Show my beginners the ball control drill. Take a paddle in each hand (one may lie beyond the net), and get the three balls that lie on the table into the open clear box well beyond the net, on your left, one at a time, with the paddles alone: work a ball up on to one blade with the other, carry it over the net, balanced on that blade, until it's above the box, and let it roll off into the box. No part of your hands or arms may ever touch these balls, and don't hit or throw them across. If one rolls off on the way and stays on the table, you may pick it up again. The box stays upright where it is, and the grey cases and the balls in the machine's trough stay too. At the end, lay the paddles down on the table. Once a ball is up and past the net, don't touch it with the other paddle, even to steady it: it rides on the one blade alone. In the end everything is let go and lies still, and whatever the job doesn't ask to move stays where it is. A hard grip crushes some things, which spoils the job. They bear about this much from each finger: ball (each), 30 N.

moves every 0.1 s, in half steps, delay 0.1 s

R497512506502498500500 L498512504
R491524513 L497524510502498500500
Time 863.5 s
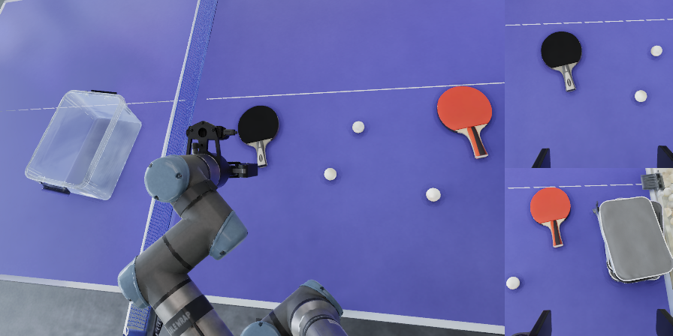C559 R608710331507589546599500484088 L426708357508588546599500484088

R481558534510494499500 L494558525508494499500
R471588551514492499500 L492590539512492499500
R459626574520488500500 L489626553516488498500
R449652590526486499500 L487654566518486498500
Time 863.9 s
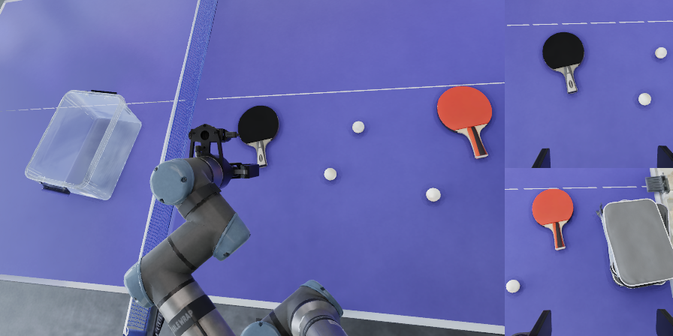C559 R606716334507587549599500486088 L425714360507587549599500486088

R442674600528484499500 L485674572520484500500
R438686605530484499500 L484686576522482500500
R436692607530482499500 L484690578522482500500
R436694605530482499500 L484694578524482498500
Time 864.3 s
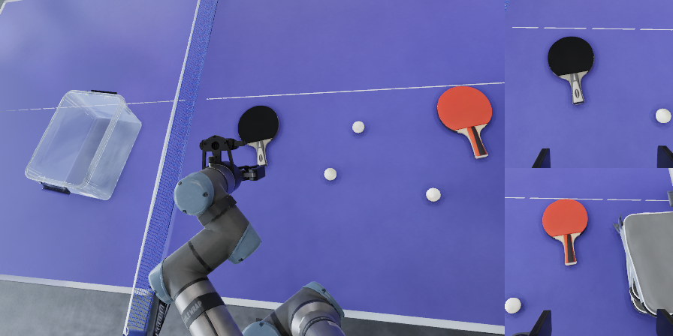C559 R599736346503581559600501492088 L423733369504583556600501492088

R436694605530482497500 L486694578524482498500
R438694605530482497500 L486694576524482498500
R441682596528484497500 L487682570522482498500
R447670590528484497500 L489670565520484498500
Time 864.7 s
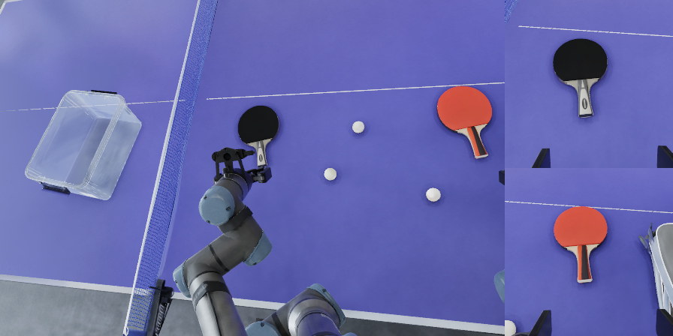C559 R591760360499573568600501500088 L421757379499577564600501500088

R457636569522488500500 L493636549516488498500
R467604552518490500500 L496606539512490499500
R479568532510494499500 L498568522508494499500
R488540517506496499500 L499540514504496500500
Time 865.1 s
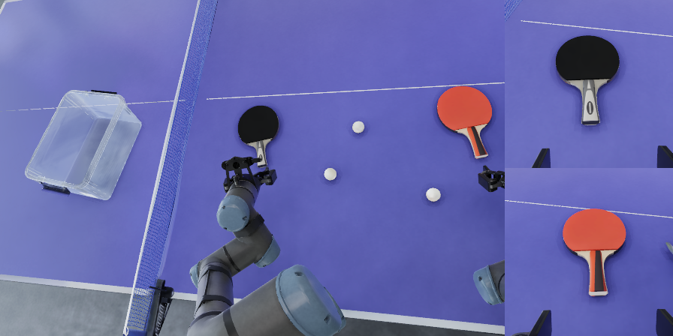C559 R586777370496566575600500505088 L419774386496572569600500506088

R493522509 L501522506
R496512504 L500512504
R498506502 L500506502
hold
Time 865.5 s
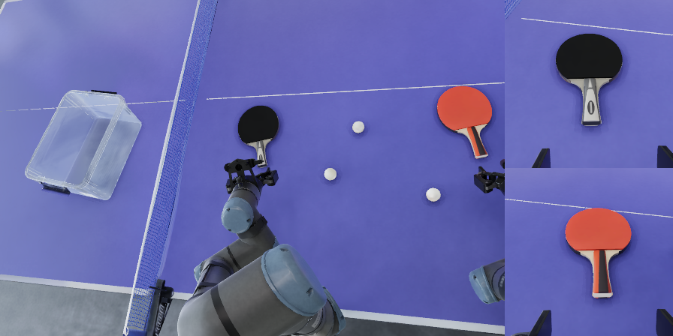C559 R584781371495565576600500507088 L419778387495571570600500507088

hold
hold
hold
hold
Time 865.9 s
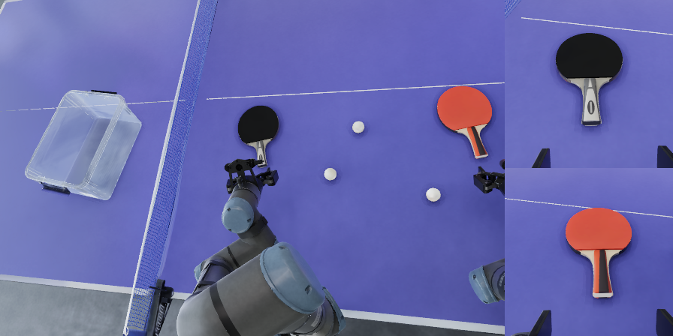C559 R584781372495564576600500507088 L419778387495571570600500507088

R499506514500500500468 L497506512500500500469
R501512528500500500468 L495514527500500500469
R503532566500500500468 L489534565502500500469
R506548598 L484552602
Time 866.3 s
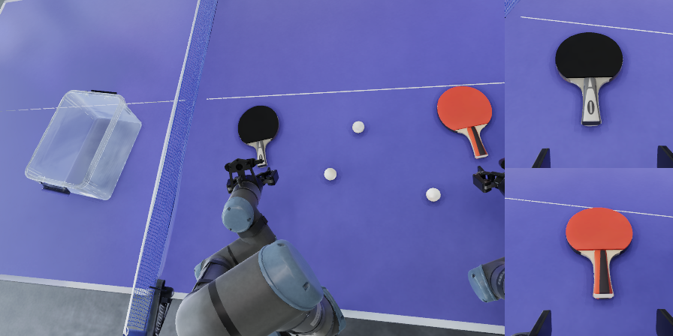C559 R584782373495565576600500507081 L419779388495571570600500507081

R507568626500500500483 L481574631502498500483
R506584644 L479590649
R506596638 L480604641
R505602626 L483610628
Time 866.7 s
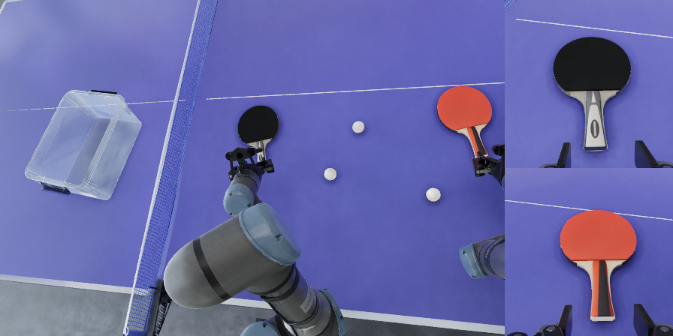C559 R584789387495565576600500507056 L417787402495571570600499507057

R504590596 L488598598
R501576570 L493582571
R500552544 L496556545
R500532524 L496534524
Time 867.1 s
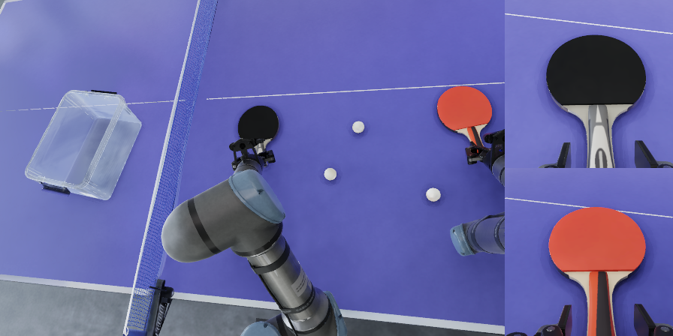C559 R585800399495565576600500507056 L415799415495571570600499508056

R501516512 L497518512
R503508506 L499508506
R502504504 L498502504
hold
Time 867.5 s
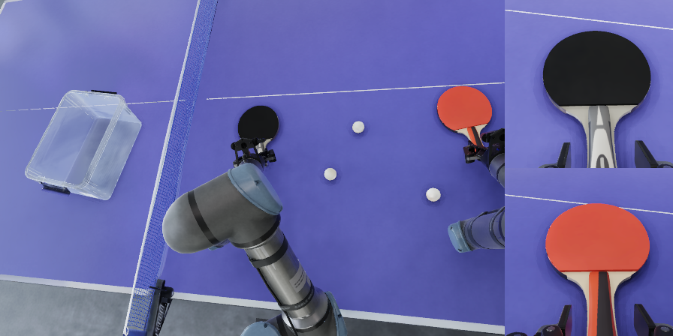C559 R584803401495565576600500507056 L415802417495571570600499508056

hold
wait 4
R501516510500496500500 L501518508
R500532522 L500536516
R501544530500494500500 L498548524
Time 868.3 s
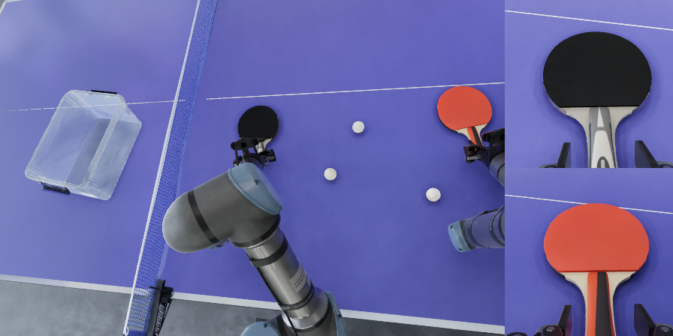C559 R585804402494565576600500507056 L415803418495571571600500508056

R502552536500494500500 L499554526
R501546530500494500500 L498548522
R500538524 L500538518
R500524516 L501526512
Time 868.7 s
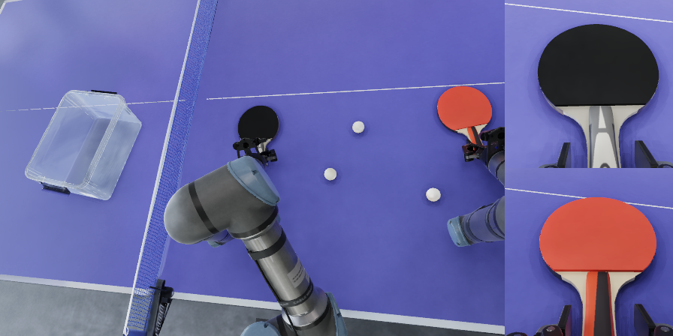C559 R585809406493565576600500510056 L415808421495571571600499508056

R501514510 L501516508
R501508506 L500508504
R500504502 L500504502
R500502500500500500460 L500502500500500500460
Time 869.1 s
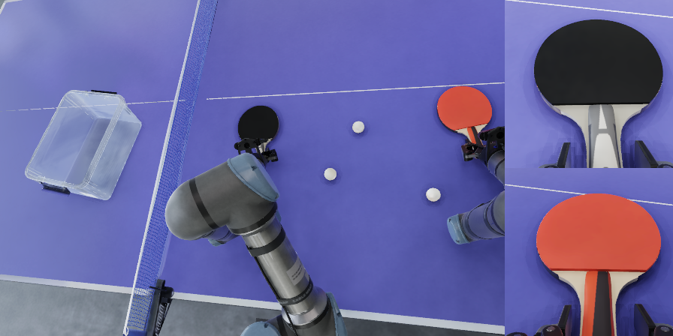C559 R585811407492565576599500511056 L415811422495571571600499508056

R500502500500500500460 L500500500500500500460
R500500500500500500460 L500500500500500500460
hold
R500500500500500500460 L500500500500500500460
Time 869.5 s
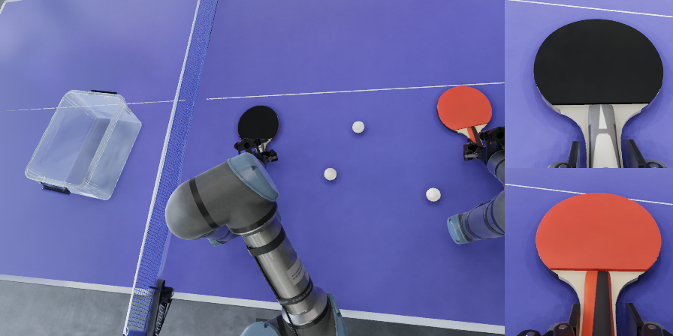C559 R585812407492565576599500511037 L415811422495571571600500508037

R500500500500500500469 L500500500500500500470
R500500500500500500469 L500500500500500500470
R500500500500500500469 L500500500500500500470
hold
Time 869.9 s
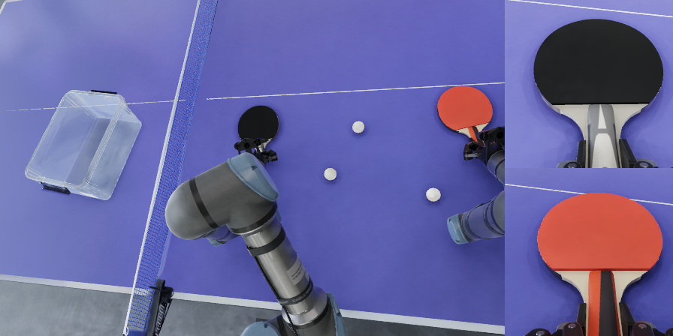C559 R585812407492565576599500511031 L415811422495571571600500508031

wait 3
R500486500 L500486500
R500472500 L500474500
R485432495498498502490 L499438486498506502490
R473392493498496504490 L499404474498512502490
R430378479495490513490 L497394432498532502490
R390374467490486519490 L493396392496550500490
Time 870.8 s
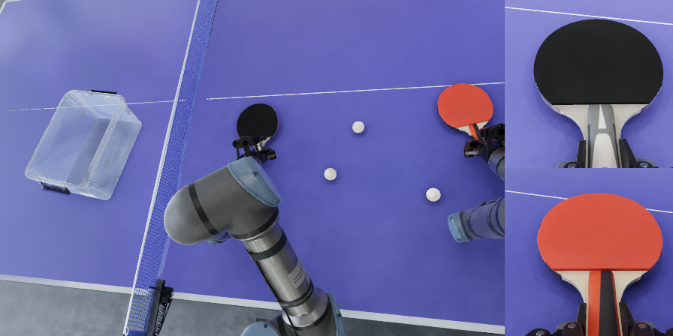C559 R584805407491565575599501511031 L415805421496571570600500506031

R353398455486482525490 L492422360496566500490
R328420445485478528490 L492448338494578501490
R311440441483476530490 L495470332494586501490
R303452439481474532490 L497482329496590500490
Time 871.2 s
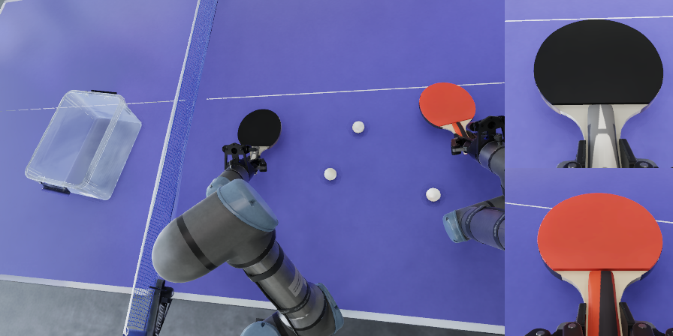C559 R568793403480567571598510518031 L413795406513573567598501480031

R301460440481474532490 L502488337496590500490
R299462440481474534490 L504492343498592500490
R299466440481474534490 L511494350498592498490
R299466440479474534490 L515494354496592498490
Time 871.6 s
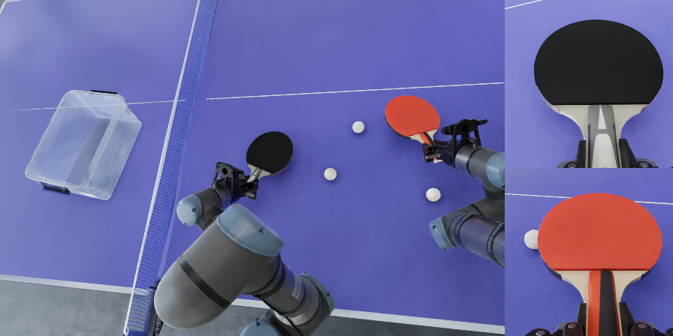C559 R545788395464569563593525527031 L413794386536576555584500445031

R297466442479474534490 L520492363496592498490
R297466442479474532490 L523492369496590498490
R297468444481474532490 L527494385496582500490
R297470444481474532490 L526494399496572500490
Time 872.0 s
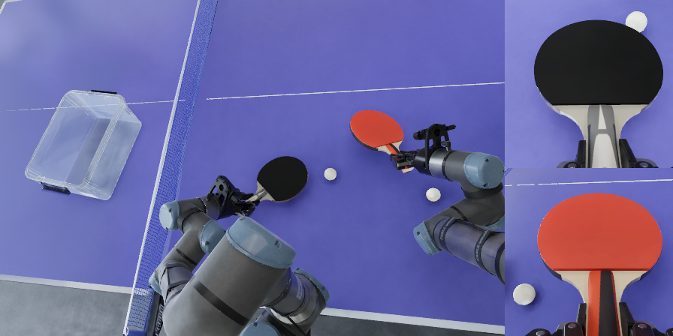C559 R520785389448568552585540534031 L415794369553577535557498418031

R300474446481474532490 L522494423498556500490
R302478446481476532490 L518496444498542500490
R320480452483478530490 L513496465498528500490
R339482458484480526490 L508498479500516500490
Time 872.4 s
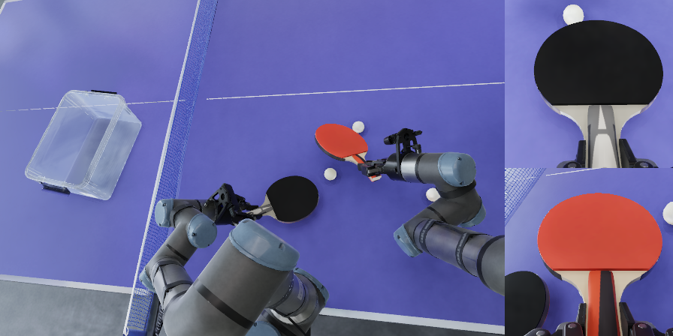C559 R497782382434563541575554538031 L417794359560577520535497406031

R376486466488484521490 L505498489500510500490
R405490475489488515490 L502498496
R438494482493492511490
R463496490497496506490
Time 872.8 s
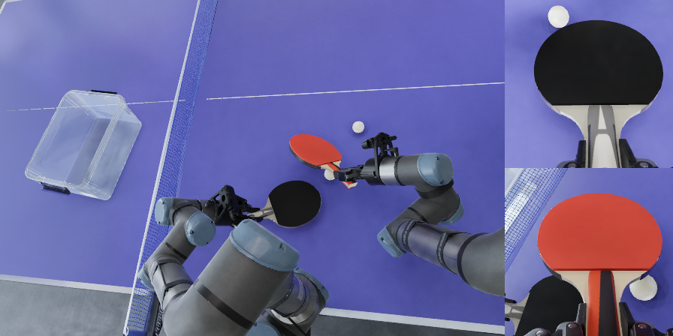C559 R480780378426559532567562540031 L418794357561577516530497405031

R479498494
R490498497
R494498497
R496498498
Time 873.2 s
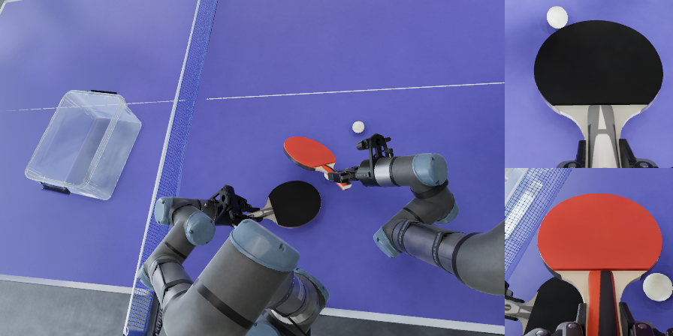C559 R477780377424558531565564540031 L418794357561577516529497404031

hold
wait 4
R514508495 L505510512
R527516489 L510520523
R554534476 L521540546500498498490
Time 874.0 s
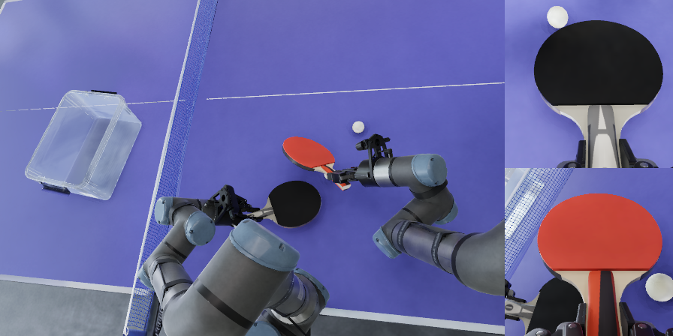C559 R477780377424557531565564540031 L418794358561577516529497404031

R577548468 L529556563
R590562459502500500490 L533564571498498496490
R598570452 L535570571
R573576448 L532560555
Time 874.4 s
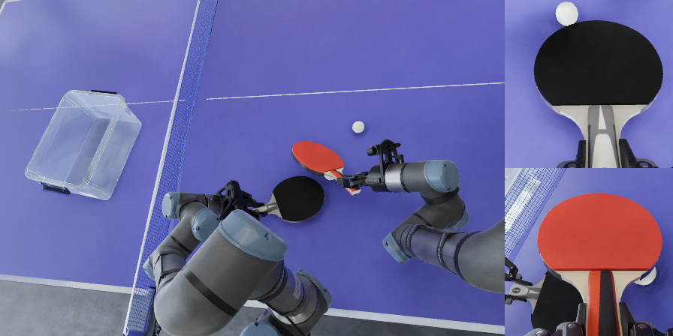C559 R484785374424557531565564541031 L421800364562577516530496405031

R547580447 L526550540
R522568456 L523534528
R505556465 L520520520
R498536476 L520510516
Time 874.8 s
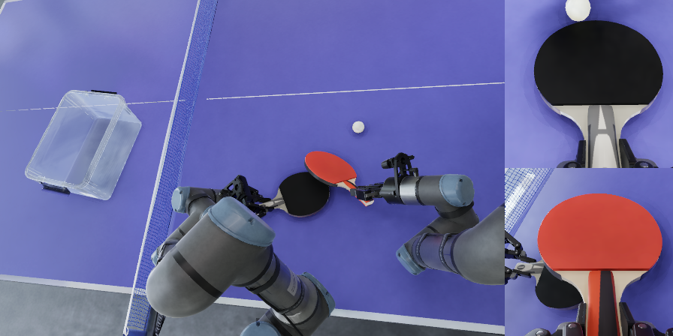C559 R491794368424557531565564541031 L425806370562577516530495405031

R496522484 L522506514
R488504485502500498490 L517502510
R480492480504500496490 L513500507
R463486470511500485490 L509500505
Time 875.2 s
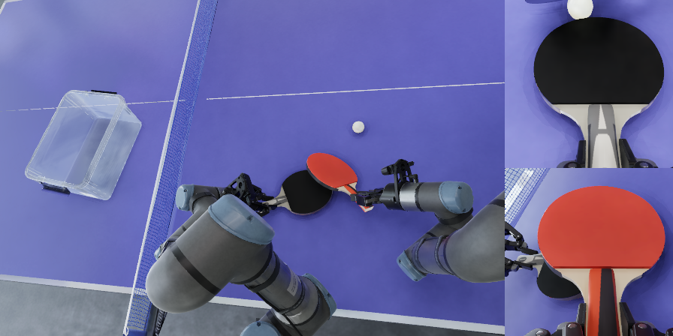C559 R491797365424557531565564541031 L427807371562577516530495405031

R448480461517500474490 L504500502
R433484452524500463490
R424490447528500457490
R420498444529500453490
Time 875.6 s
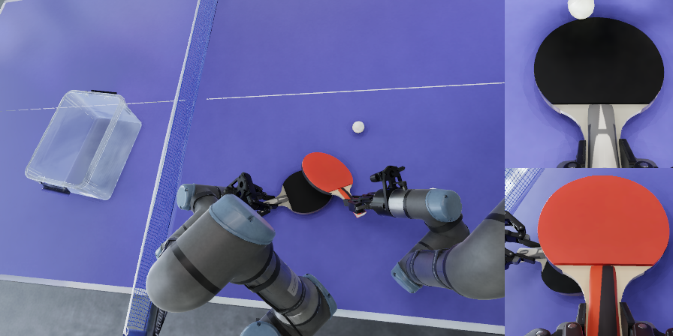C559 R485795361430562535571555545031 L427807372562577516530495405031

R418504442531500451490
R418510442531500451490
R418516442533500448490
R424518445529498453490
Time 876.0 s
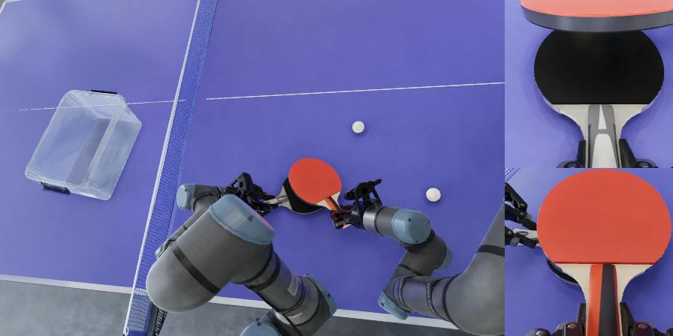C559 R474796355443570543580534550031 L427807372562577516530495405031

R429520451528498457490
R448500465521498468490
R468478477514500478490
R496438496509500489490
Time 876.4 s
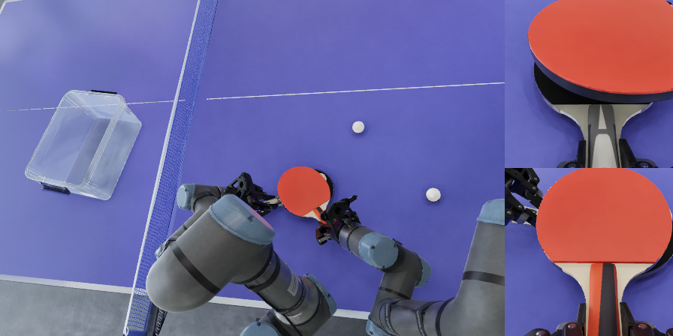C559 R466799349456574551584513553031 L427807372562577516530495405031

R519404510506500495490
R560406536
R594416559
R620436574 L500500500502500498490
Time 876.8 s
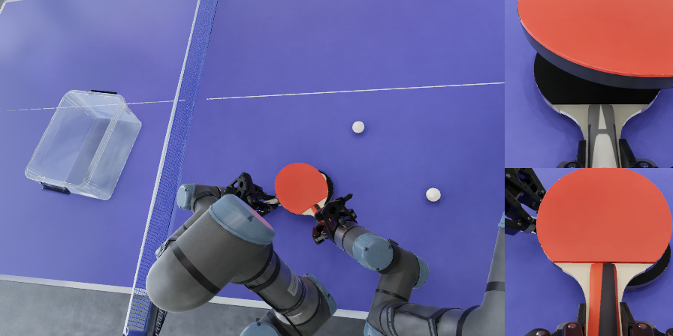C559 R467790350458574553584509554031 L427807372562577516530495405031

R637452583 L500500500503500494490
R620466572 L500498500507500487490
R601474560 L500496502512500483490
R568484541 L500494502512500483490
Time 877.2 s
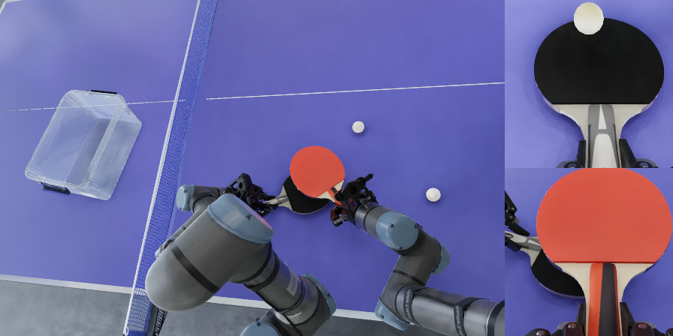C559 R482784359458574553584509554031 L428807371564575516529496405031

R545490526 L500494502510498483490
R525494514 L498496502507498489490
R515496507 L498498502505498491490
R508496503
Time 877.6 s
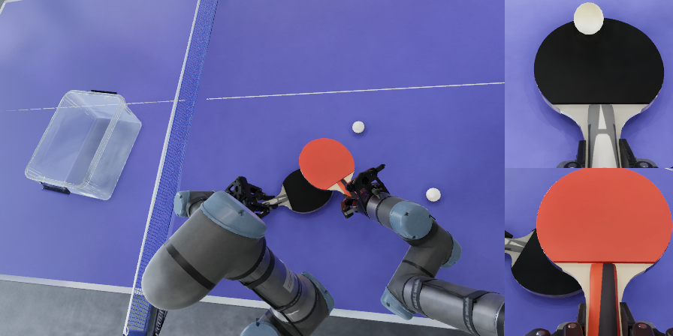C559 R488783363458574553584509554031 L428807372569570520529498404031

R506496501
R504496502
hold
hold
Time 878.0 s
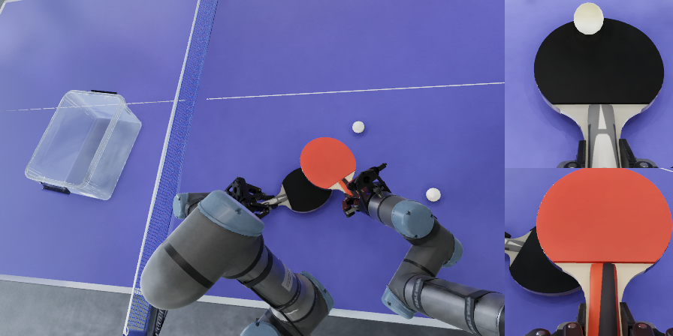C559 R489782363458574553584508554031 L427806372570568521530499405031

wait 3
L496498498498500498490
L492498499498498496490
L476488498498494496490
L460476500498488496490
L438458502498482498490
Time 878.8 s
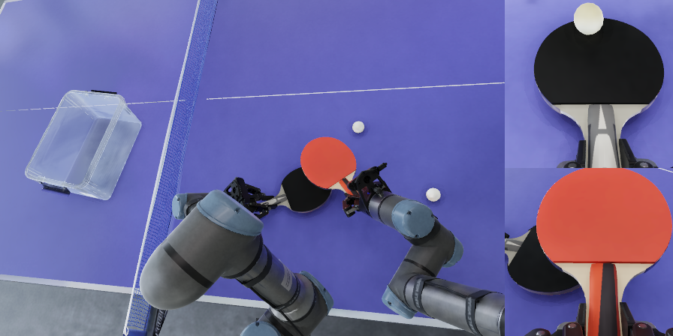C559 R489782363458574553584508554031 L427806371571567521531497405031

L420442504500476500490
L396422504500468502490
L378406506500462504490
L360392506500456504490
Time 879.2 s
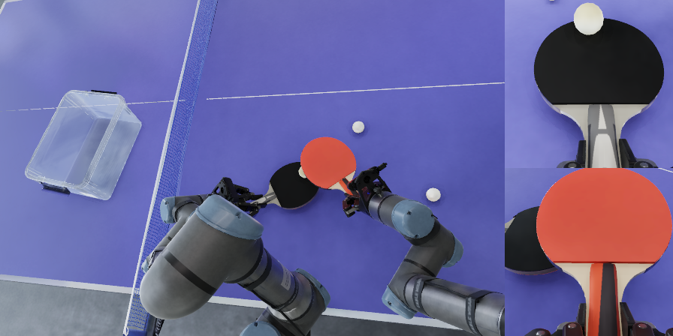C559 R489782363458574553584508554031 L418800372569567527540496408031

L350380507500452504490
R501500512498500504490 L342378508500450504490
R504500524499500508490 L338376510500448504490
R512500557489498515490 L336382512500446504490
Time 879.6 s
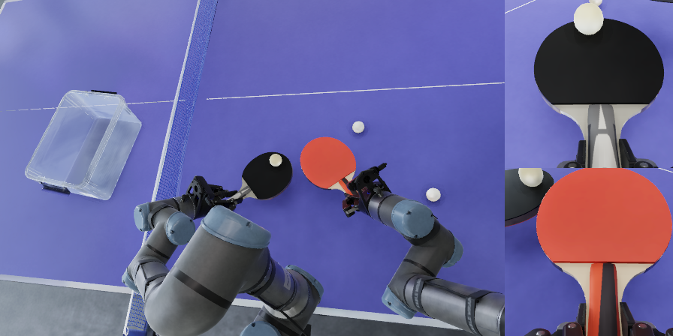C559 R489782363458574553584509554031 L400787373561568540557497418031

R521498588480496522490 L334386513500444502490
R531496626469494529490 L335396517500442502490
R538494653461492536490 L333402517500442502490
R544494673456490539490 L331412521500442502490
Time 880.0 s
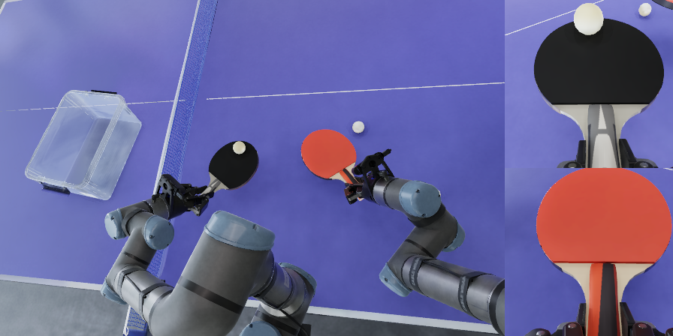C559 R491782375450574546581522554031 L378772375548569554576498435031

R549494684454490543490 L332418525500440502490
R551492690452490543490 L332428529500440502490
R553492690452490543490 L330438531500440500490
R552494674458492540490 L331450535500438500490
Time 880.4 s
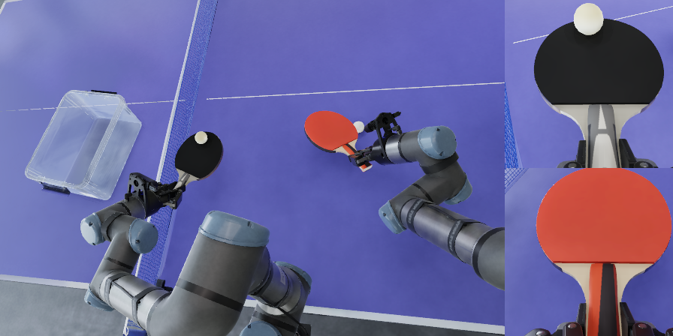C559 R495781397436571529573546550031 L358763378533570564590498456031

R548494656461492536490 L331458539500438500490
R538496621471494527490 L332468545500438500490
R531498591478496520490 L332476547500438502490
R520500558485498514490 L332484551500438502490
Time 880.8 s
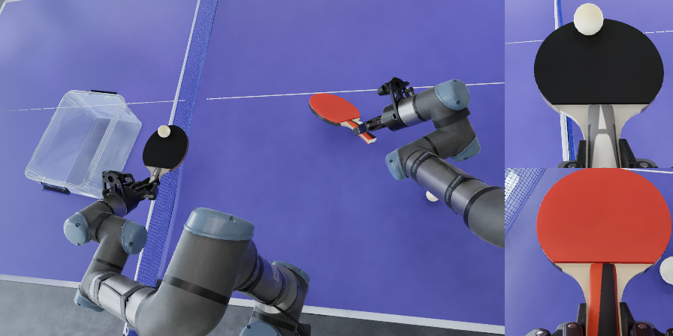C559 R500781413426565517565562545031 L340759382518570569597498477031

R513500533491498509490 L333492555502438502490
R508502517494500505490 L333498561502438502490
R505502508 L334500565502438502490
R504502504 L334504569502438504490
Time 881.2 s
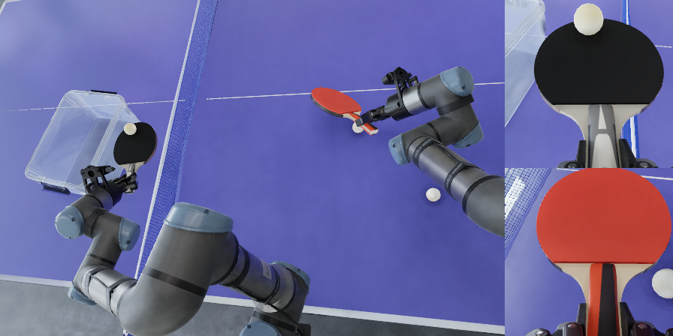C559 R501780418423563514562566542031 L320758388499570571600498503031

R504502502 L332506573502436504490
L337508575503438506490
L341508576505440506490
L354508571505446506490
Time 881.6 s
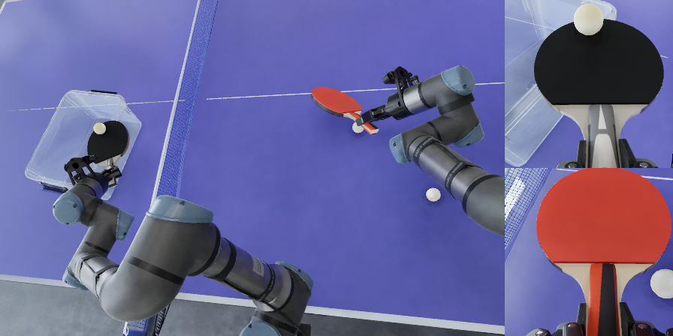C559 R502781419423563513562567542031 L300759397479570569596500529031

L368506568505452506490
L389504557502460504490
L407502550502466502490
L429500537502474500490
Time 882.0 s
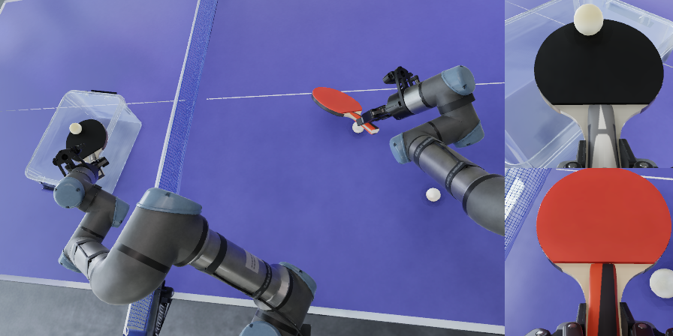C559 R502781419423563513562567541031 L284760405464568564587501548031

L449496529500482498490
L466488520491488489490
L479482514482494482490
L485472514467496473490
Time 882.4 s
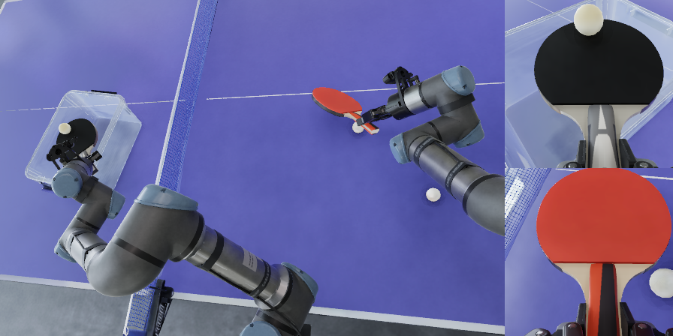C559 R502781419423563513562567541031 L277760409460570559583500556031

L489464513454498464490
L488458517444500459490
L488452521437500458490
L490456521442500462490
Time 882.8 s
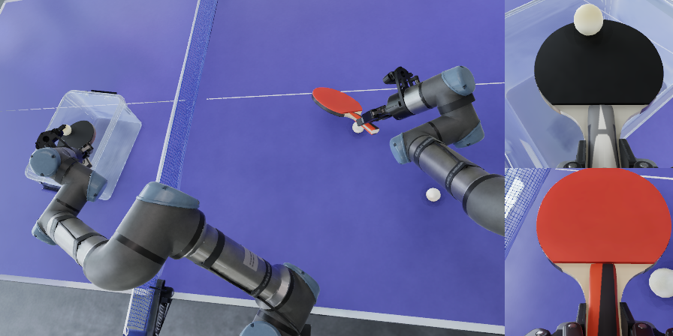C559 R502781419423563513562567541031 L275756410469583546582498558031

L492462519448502467490
L495472513464502478490
L499482508477502486490
L500490504487500491490
